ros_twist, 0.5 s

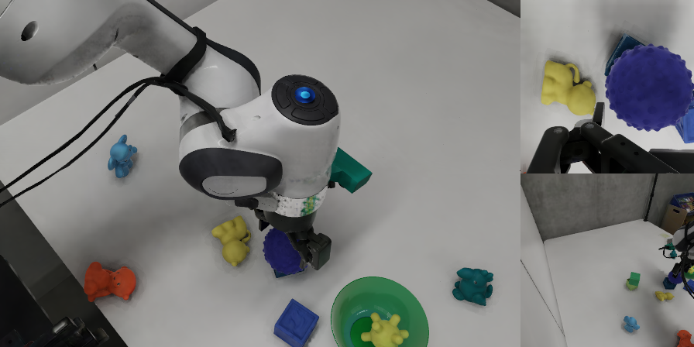R 533 -49 124, -3 0 -100, -1 -100 0, 88. Camera 283 -246 831, 38 38 -84, 71 -70 0

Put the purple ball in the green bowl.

twist: {linear: {x: 0.000, y: 0.001, z: -0.031}, angular: {x: -0.01, y: 0.00, z: -0.01}}
gripper: {position: 0.087}
